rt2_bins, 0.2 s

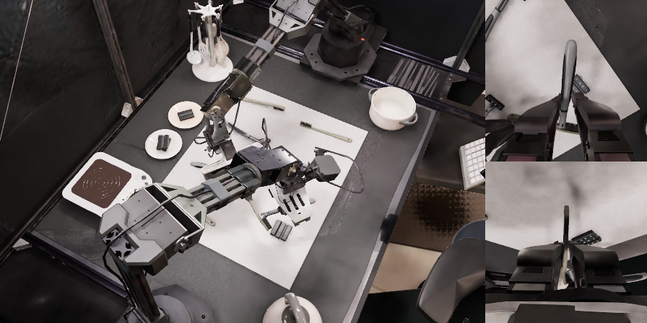R -3 117 58, -56 29 -77, -58 -81 11, 3. L -96 115 89, -2 -13 -99, -78 62 -6, 10. Camera -244 589 989, 27 -49 -83, -88 -48 0

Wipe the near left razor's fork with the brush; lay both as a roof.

0 129 127 128 128 127 128 255 128 128 127 128 128 129 255
